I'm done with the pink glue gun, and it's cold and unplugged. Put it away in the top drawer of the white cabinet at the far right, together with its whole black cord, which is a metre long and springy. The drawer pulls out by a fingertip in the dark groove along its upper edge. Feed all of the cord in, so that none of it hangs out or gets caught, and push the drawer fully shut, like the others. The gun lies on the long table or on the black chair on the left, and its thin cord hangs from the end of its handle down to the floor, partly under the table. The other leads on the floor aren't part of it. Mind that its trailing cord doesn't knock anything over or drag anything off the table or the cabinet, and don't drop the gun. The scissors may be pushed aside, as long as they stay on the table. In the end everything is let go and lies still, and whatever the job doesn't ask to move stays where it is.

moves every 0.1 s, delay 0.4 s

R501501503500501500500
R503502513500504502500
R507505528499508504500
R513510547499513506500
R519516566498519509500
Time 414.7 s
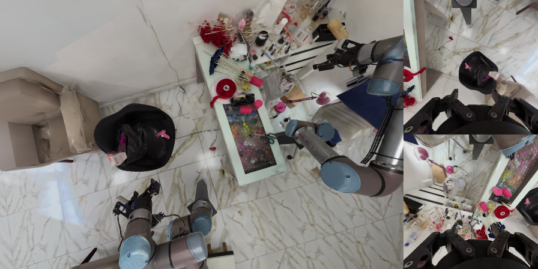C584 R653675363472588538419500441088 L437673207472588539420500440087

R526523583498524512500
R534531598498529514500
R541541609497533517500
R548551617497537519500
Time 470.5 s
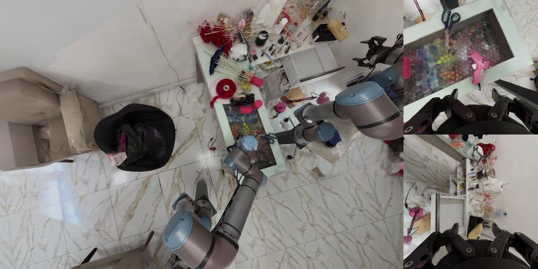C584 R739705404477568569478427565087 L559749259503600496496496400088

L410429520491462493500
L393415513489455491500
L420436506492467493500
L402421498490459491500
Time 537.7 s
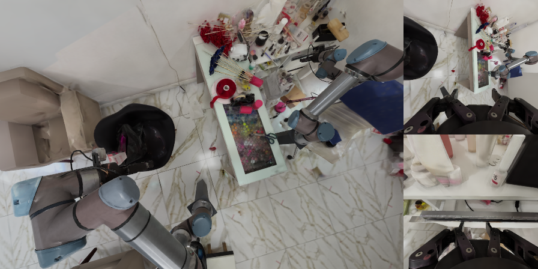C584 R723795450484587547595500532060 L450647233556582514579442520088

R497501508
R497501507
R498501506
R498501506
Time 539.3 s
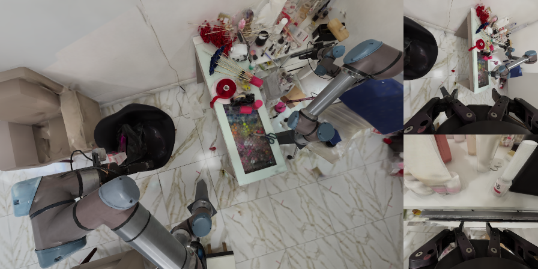C584 R722795455484587547595500532060 L450647233556582514579442520088

R499501502
hold
hold
R499501501
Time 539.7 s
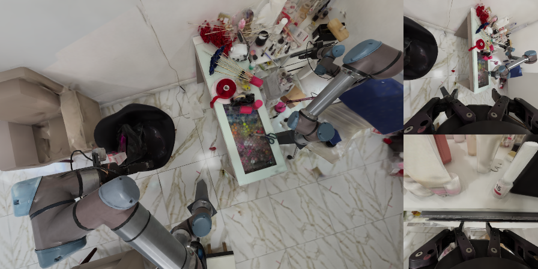C584 R721795456484587547595500532060 L450647233556582514579442520088

R499500502
R499500502
R499500503
R499500503
R500500502
R500500502
R500500502
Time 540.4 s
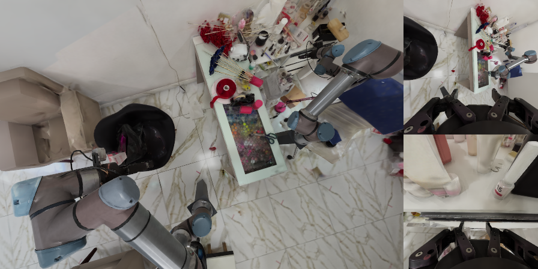C584 R721795456484587547595500532060 L450647233556582514579442520088

hold
R500500502
R499500502
R499499502
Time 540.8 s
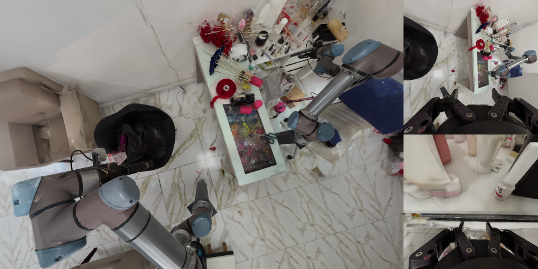C584 R721795457484587547595500532060 L450647233556582514579442520088

R499499502
R499499502
R500500502
R500500502
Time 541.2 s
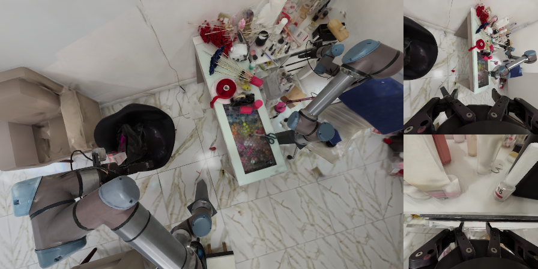C584 R721795458484587547595500532060 L450647233556582514579442520088

R500500502
R500500502
R500500502
R500500502
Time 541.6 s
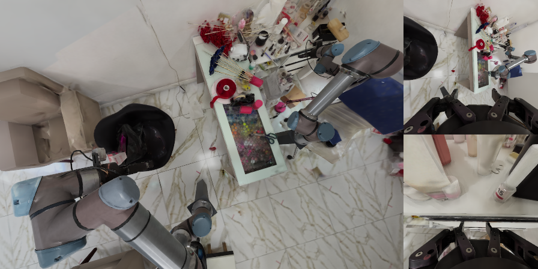C584 R721795458484587547595500532060 L450647233556582514579442520088

R500500502
R499500502
R499499503
R499499503
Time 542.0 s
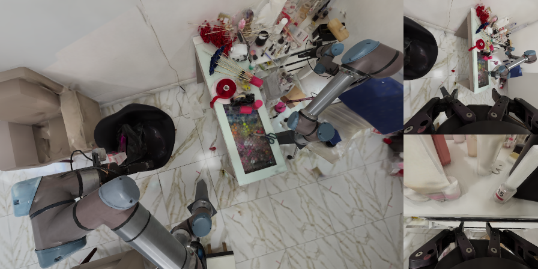C584 R720795459484587547595500532060 L450647233556582514579442520088

R500500500
hold
R500499499
R500499498
R500499497
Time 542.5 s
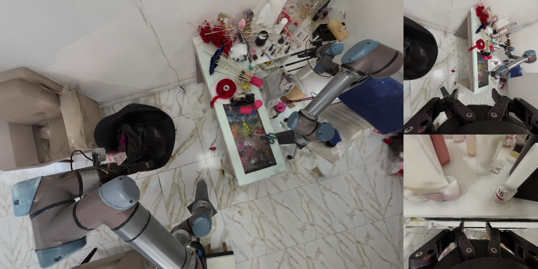C584 R721796459484587546595500531060 L450647233556582514579442520088

R501499496
R501499497
R504493489
R507487483
R508465480500500500527
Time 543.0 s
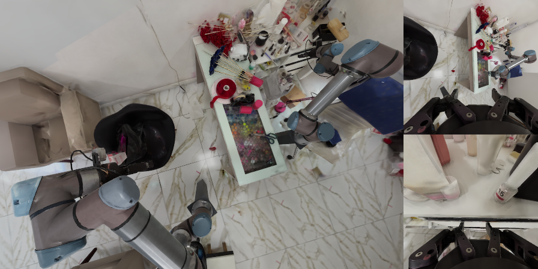C584 R720796459484587547595500532060 L450647233556582514579442520088

R508446479500500500527
R507430480500500500527
R506420480500500500527
R506415481500500500515
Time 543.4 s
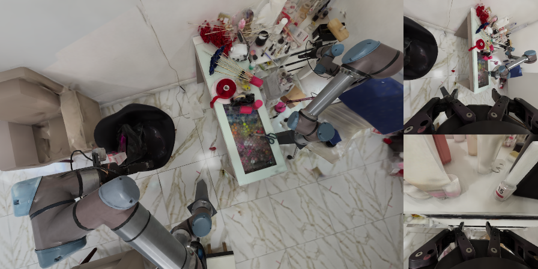C584 R721794456484587547595500532060 L450647233556582514579442520088

R506413481
R505433485
R503453489
R502473493
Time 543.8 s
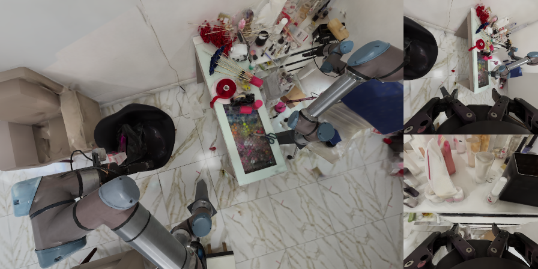C584 R723775451484587546595500532087 L450647233556582514579442520088

R501486496
R501493497
R501496498
R501498498
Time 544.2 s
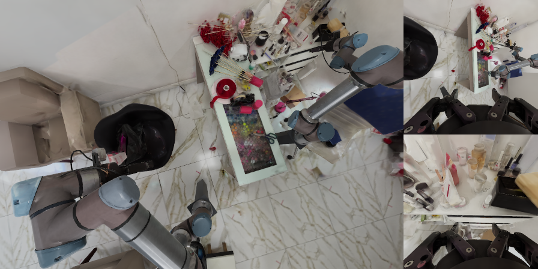C584 R724762449484587546595500532087 L450647233556582514579442520088

hold
hold
hold
hold
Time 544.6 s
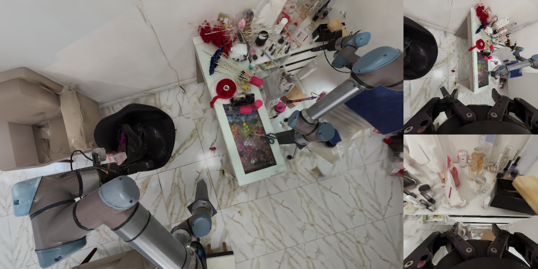C584 R724761448484587546595500532087 L450647233556582514579442520088

hold
hold
hold
hold
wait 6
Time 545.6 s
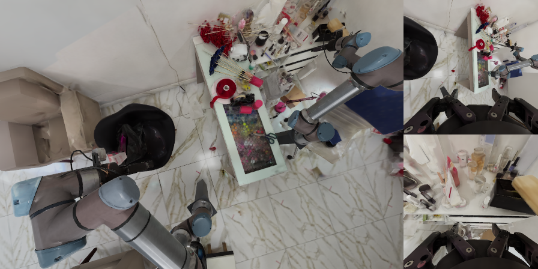C584 R724761448484587547595500532087 L450647233556582514579442520088

hold
hold
hold
hold
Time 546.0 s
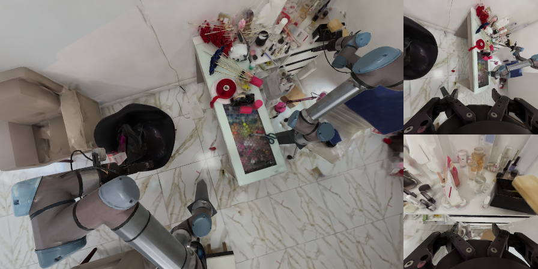C584 R724761448484587546595500532087 L450647233556582514579442520088

done
